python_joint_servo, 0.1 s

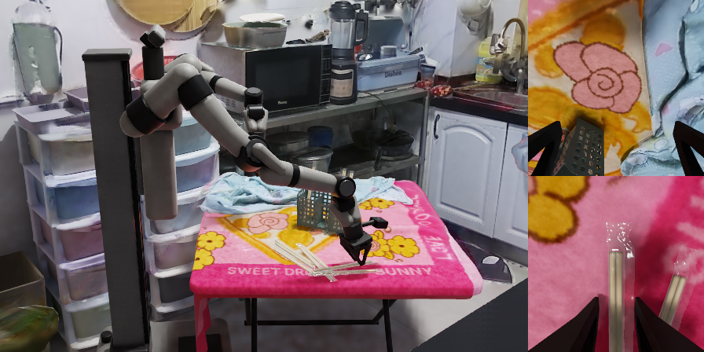R joints -37 8 -24 -45 19 56 -12, 558 -201 20, 25 7 -97, 28 -96 0, 29. L joints -27 79 -37 -137 -37 -44 -76, 303 180 189, -1 1 -100, -1 100 1, 89. Camera 37 -1744 871, 14 93 -34, 99 -15 0
right.servo_j([-0.644, 0.141, -0.425, -0.779, 0.340, 0.982, -0.207])
right.gripper.move(0.029)
left.servo_j([-0.467, 1.375, -0.646, -2.387, -0.641, -0.776, -1.320])
left.gripper.move(0.089)

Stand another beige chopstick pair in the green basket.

right.servo_j([-0.644, 0.121, -0.406, -0.750, 0.306, 0.962, -0.220])
right.gripper.move(0.030)
